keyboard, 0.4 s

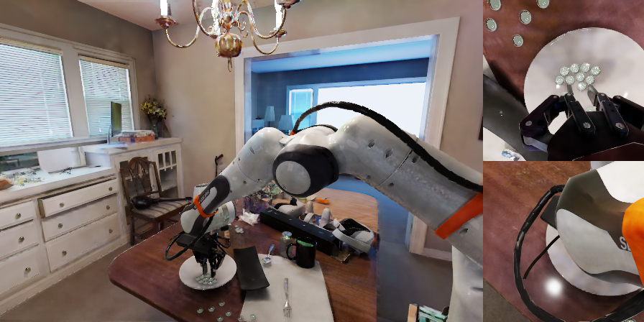R -122 593 785, 2 100 -2, -88 3 47, 34. Camera 621, 0 20 98, 100 0 0

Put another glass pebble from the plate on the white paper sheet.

> f5 x1
